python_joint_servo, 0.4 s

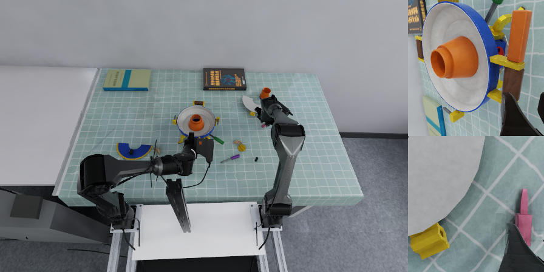R joints -3 124 -88 -16 47 59, 463 -354 33, 18 -20 -96, -77 -64 -1, 27. L joints -74 90 -58 54 55 -5, 247 24 170, 70 -7 -71, -71 7 -70, 26. Camera -194 -8 968, 52 -2 -85, -1 -100 2
right.servo_j([-0.044, 2.165, -1.530, -0.272, 0.824, 1.026])
right.gripper.move(0.027)
left.servo_j([-1.284, 1.567, -1.018, 0.937, 0.955, -0.091])
left.gripper.move(0.026)

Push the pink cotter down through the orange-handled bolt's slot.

right.servo_j([-0.054, 2.190, -1.529, -0.271, 0.795, 1.030])
right.gripper.move(0.028)
left.gripper.move(0.025)
